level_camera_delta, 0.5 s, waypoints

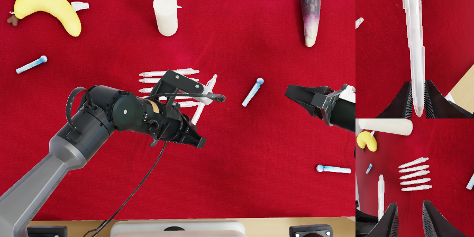R 216 631 79, -71 58 40, 61 79 -6, 21. L 17 689 14, 54 83 -13, 73 -53 -43, 10. Camera 853, -1 100 5, 100 1 0

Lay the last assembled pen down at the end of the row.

R541500513501515499501 L466535515513536529490
